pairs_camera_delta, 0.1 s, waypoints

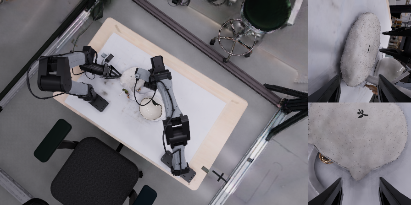R -38 -120 988, -41 -2 91, 29 -95 11, 49. L -205 -152 988, 86 22 45, 47 -2 -88, 51. Camera 1008, 0 -10 -99

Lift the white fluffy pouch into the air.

R: position x=-1 y=+2 z=+10 rotation rx=-0.5 ry=+0.4 rz=+0.2 grip=+1 | L: position x=+1 y=-2 z=+9 rotation rx=+1.0 ry=+0.2 rz=+0.7 grip=-1
